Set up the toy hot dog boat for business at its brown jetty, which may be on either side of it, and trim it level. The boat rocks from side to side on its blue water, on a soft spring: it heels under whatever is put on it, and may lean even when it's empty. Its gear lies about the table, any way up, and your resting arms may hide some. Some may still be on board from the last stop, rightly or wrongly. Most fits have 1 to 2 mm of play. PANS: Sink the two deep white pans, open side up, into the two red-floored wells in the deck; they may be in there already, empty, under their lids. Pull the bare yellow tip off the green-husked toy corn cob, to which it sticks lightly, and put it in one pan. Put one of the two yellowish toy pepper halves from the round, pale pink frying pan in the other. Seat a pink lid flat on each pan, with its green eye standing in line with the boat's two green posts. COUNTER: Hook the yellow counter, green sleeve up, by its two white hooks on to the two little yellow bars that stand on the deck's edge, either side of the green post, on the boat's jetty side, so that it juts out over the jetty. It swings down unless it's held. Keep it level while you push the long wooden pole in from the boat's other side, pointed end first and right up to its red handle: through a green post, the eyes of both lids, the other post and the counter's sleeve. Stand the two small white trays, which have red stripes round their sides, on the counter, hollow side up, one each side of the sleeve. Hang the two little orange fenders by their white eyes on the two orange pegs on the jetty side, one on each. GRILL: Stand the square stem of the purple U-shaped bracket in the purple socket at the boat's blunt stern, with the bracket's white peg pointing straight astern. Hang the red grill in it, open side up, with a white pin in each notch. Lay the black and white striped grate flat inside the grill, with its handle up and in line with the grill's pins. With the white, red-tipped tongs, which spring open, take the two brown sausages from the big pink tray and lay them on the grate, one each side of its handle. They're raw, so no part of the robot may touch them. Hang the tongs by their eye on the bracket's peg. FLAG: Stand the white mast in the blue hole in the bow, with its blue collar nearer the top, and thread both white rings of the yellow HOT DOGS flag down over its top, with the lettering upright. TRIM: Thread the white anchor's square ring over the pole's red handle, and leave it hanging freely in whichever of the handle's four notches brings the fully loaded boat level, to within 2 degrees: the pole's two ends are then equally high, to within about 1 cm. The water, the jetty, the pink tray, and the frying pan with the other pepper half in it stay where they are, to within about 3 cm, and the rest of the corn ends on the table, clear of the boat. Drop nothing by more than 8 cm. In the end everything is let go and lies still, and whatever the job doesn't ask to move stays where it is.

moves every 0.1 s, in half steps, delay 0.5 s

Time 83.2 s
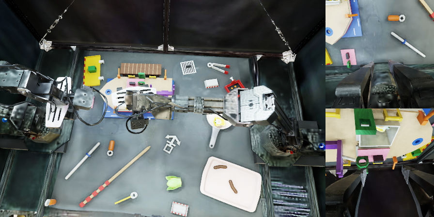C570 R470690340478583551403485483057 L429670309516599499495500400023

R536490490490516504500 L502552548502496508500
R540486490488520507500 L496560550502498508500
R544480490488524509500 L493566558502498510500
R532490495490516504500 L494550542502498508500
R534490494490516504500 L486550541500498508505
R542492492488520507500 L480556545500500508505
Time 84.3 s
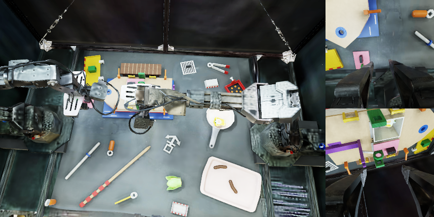C570 R481681336479587545403475504057 L431687325509600503494503400026

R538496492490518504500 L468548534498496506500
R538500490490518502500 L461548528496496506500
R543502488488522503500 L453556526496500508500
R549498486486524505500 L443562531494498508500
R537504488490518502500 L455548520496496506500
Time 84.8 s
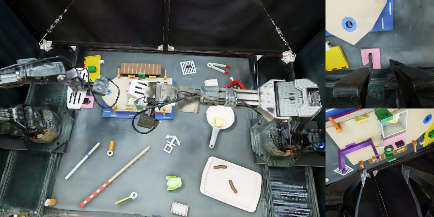C570 R489675333480589541407469520057 L426698335505600503493503400027

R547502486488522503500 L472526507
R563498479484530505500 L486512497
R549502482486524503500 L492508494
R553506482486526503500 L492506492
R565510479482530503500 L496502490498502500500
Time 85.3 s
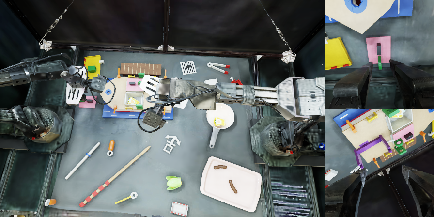C570 R498671330480590538413466536057 L418709342501600501494502400027

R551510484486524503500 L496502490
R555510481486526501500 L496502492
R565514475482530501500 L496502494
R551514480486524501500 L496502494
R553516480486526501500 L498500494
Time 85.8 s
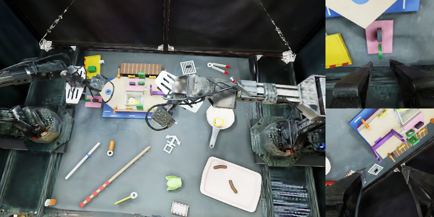C570 R509667326480593532424465554057 L417711343500600501495501400027

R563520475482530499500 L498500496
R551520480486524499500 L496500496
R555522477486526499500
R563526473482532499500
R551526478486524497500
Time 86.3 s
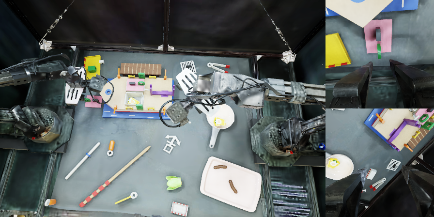C570 R522663321480594527438467571057 L416711343500600501495501400027

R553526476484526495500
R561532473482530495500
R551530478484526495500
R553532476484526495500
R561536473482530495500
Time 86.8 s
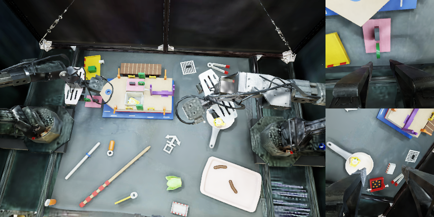C570 R535662316480596521456472585057 L416711342500600501494501400027

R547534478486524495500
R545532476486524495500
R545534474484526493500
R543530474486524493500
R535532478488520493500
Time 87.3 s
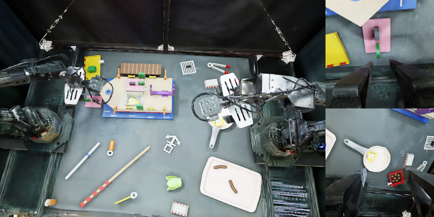C570 R548663311480597514474481595057 L416711342500600501494501400027

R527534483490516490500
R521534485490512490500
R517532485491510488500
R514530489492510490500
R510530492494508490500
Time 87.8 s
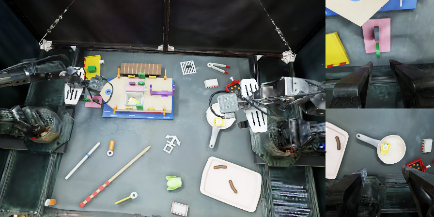C570 R559665306479597508493490599057 L416711342500600501494501400027

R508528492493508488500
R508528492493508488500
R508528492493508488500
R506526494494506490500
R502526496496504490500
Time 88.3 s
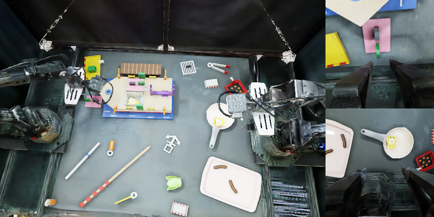C570 R564667303479598505501495600057 L416711342500600501494501400027

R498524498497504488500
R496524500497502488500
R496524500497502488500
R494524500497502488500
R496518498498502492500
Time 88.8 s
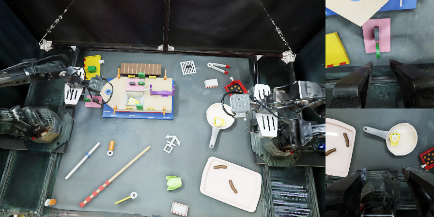C570 R566667302478598503504497600057 L416711342500600501494501400027

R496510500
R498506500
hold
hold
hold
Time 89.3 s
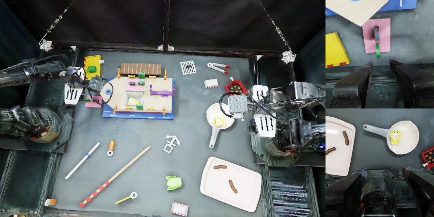C570 R566669302482598503505498600057 L416711342500600501494501400027

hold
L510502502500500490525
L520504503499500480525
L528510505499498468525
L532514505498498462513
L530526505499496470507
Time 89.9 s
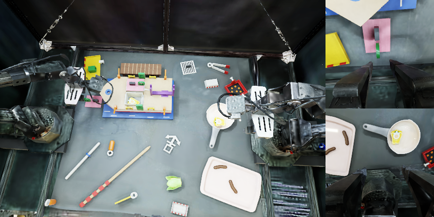C570 R566670302483598502506498600057 L416711342500600501494501400027

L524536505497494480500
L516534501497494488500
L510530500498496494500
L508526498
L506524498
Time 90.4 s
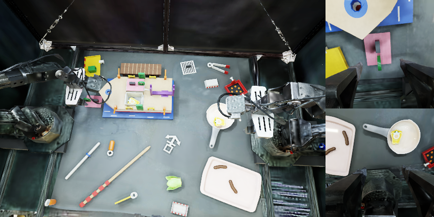C570 R566670302483598502506499600057 L421713342518598499491501400062

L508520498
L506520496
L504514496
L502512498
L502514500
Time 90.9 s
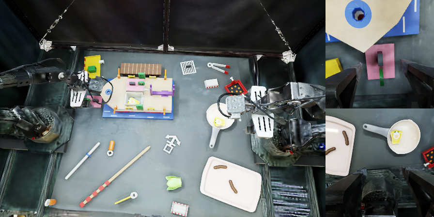C570 R566670302483598502506499600057 L425720343526597499494500400062

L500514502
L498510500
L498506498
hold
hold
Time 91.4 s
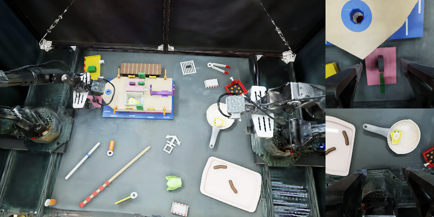C570 R566670302483598502506499600057 L426723343526597499494500400062

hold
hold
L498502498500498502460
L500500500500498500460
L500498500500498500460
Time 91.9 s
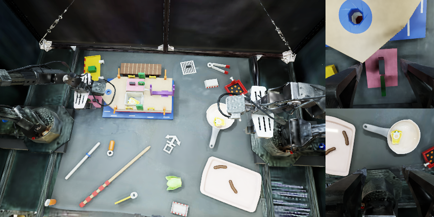C570 R566670302483598502506499600057 L426724343526597499493500400062

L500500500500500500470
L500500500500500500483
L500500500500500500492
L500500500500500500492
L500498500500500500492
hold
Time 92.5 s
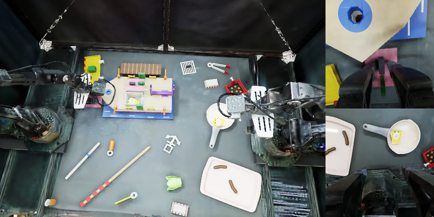C570 R566670302483598502506499600057 L426724343526597499494500400013

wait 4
L504474504502498498492
L508448510
L508444508
L506454506
L502462502
L500462500
L494464500
L492464500
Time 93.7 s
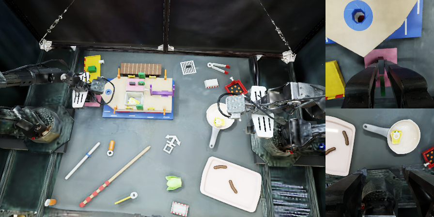C570 R566670302483598502506499600057 L425720343526597499495500400009

L484458493
L477448487
L471438481498484500492
L469430477494472502492
L481438485490464504492
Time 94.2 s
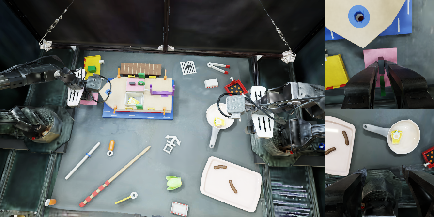C570 R566670302483598502506499600057 L424713341525597499494500400009

L494448492488464507492
L506462500488462509492
L512468503488462509492
L516474507488462509492
L516474509490460508492
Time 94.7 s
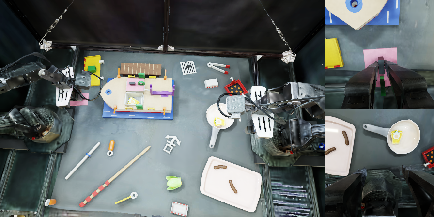C570 R566670302483598502506499600057 L417701336524597499506497400008

L521476511490460508492
L523476513492460508492
L523478511492460510492
L525478511492460510492
L527480513494460508492
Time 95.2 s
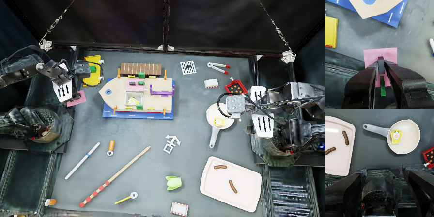C570 R566670302483598502506499600057 L417695335518598496539489408009

L525480513494460508492
L525482511496460510492
L522486507496462510492
L522488507496468508492
L520488509498472506492
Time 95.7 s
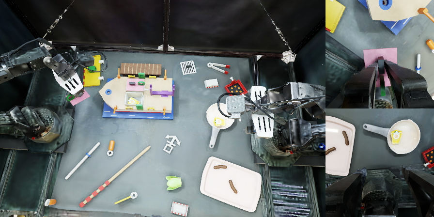C570 R566670302483598502506499600057 L421691337512599494569487428009

L521488511500472506492
L516488509500484504492
L512492507502494502492
L508494506
L506494506
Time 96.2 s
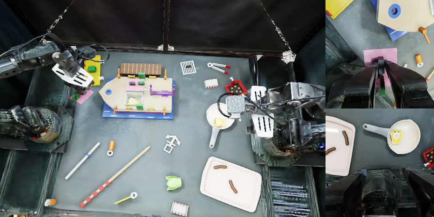C570 R566670302483598502506499600057 L425689337506599492588491454009

L506494506
L506494506
L506496504
L504498502
hold
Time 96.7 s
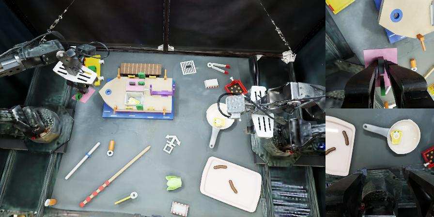C570 R566670302483598502506499600057 L426688338504600492593493463009

hold
hold
L508494504498484504492
L516490505498468508492
L520488505498460510492
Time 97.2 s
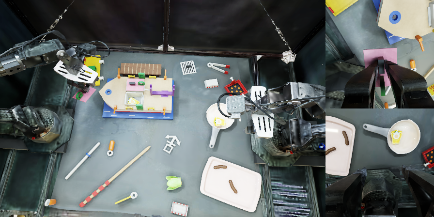C570 R566670302483598502506499600057 L427687338504600493593493463009

L522490505500460510492
L522490505500458510492
L522490505500458510492
L522490505502458510492
L522490503502460510492
L522492503504460510492
L522492503504458510492
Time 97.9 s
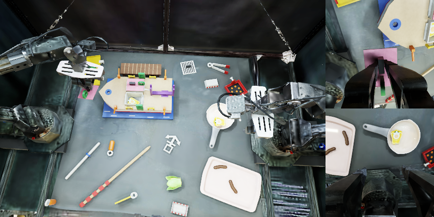C570 R566670302483598502506499600057 L431685340500600493599499489009

L522492505504458510492
L522492503504458510492
L524492503506458510492
L524492503506458510492
L522492503508460510492
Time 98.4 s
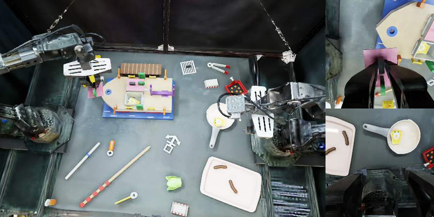C570 R566670302483598502506499600057 L437684341495600494597506524009

L522494503508458510492
L524494503508458508492
L522494501508458508492
L522496501510460508492
L522496499510460508492
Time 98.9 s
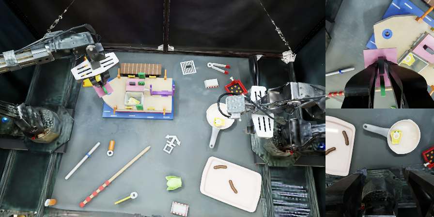C570 R566670302483598502506499600057 L443682341489599496582511556009

L524496499512460507492
L524498499512458507492
L524500499512458507492
L526502499512460507492
L530510497514460505492
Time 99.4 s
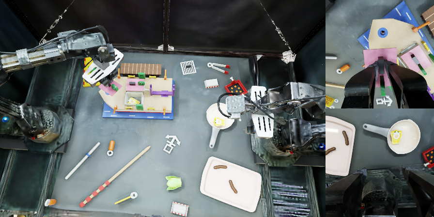C570 R566670302483598502506499600057 L449682342484599499557510581009

L532516495514460505492
L536534490512468503492
L536546490508478502492
L532548489506484502492
L520532493504490502492
